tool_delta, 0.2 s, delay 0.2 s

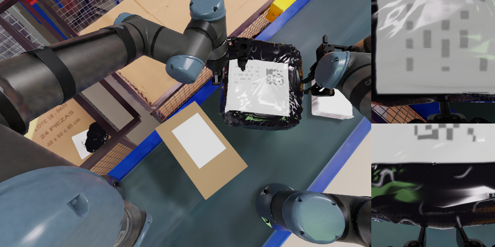R 407 628 313, -23 97 3, 11 0 99, 39. L 106 629 347, 22 98 -3, -10 0 -99, 0. Camera 1147, -2 96 28, 100 2 0

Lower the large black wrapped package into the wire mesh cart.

R527530504500501499499 L485470493500502500499
